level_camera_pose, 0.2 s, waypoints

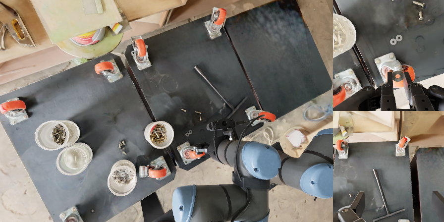R 533 268 168, -24 86 44, 90 3 44, 88. L 290 646 -82, 0 100 -1, 99 0 11, 18. Camera 829, 22 97 7, 98 -22 0
R633567292476586544590503544088 L573662229500600499599500511018

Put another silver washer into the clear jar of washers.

L560662229500600500599500510000
